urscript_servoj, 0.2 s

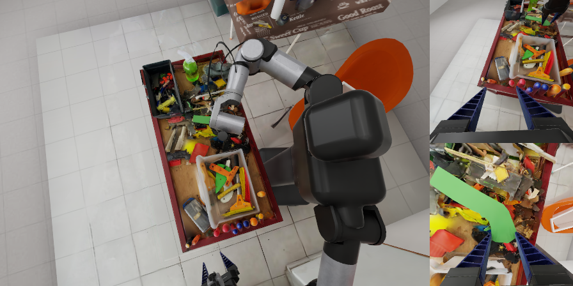R joints -83 -58 73 -112 -83 96 47, 321 -208 96, -1 -31 -95, -89 -43 15, 53. L joints -15 69 20 -86 107 90 150, 397 354 220, 35 -66 -66, -88 -47 0, 70. Camera 388 120 1060, -1 -25 -97, -100 3 1
servoj([-1.4494, -1.0103, 1.2811, -1.9498, -1.4407, 1.6800, 0.8223]) # right
rq_move(124) # right
servoj([-0.2669, 1.2085, 0.3536, -1.4925, 1.8720, 1.5653, 2.6169]) # left
rq_move(82) # left

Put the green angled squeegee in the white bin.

servoj([-1.4860, -1.0351, 1.2613, -2.0583, -1.4418, 1.6902, 0.7371]) # right
rq_move(224) # right
rq_move(80) # left
